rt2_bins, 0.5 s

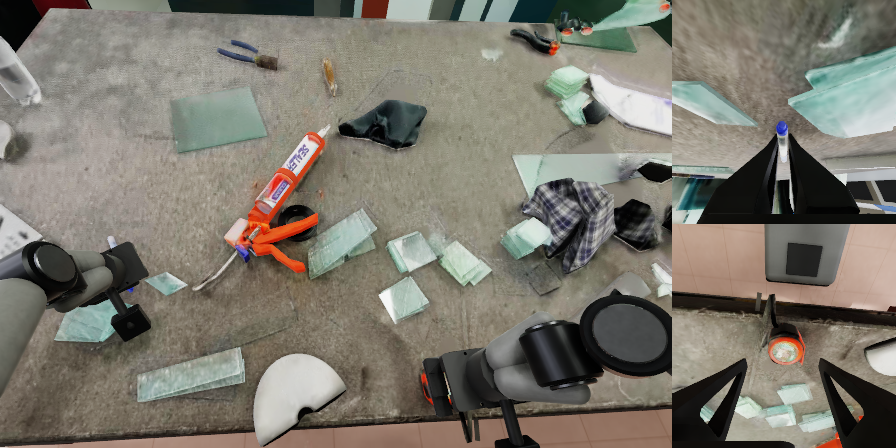R 316 -98 77, 0 0 -100, -9 100 0, 87. L 530 456 16, 36 21 -91, -51 86 0, 12. Camera 259 115 606, 54 -7 -84, -5 -100 5

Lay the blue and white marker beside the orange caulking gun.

0 128 128 128 128 128 128 5 128 127 128 128 128 128 176
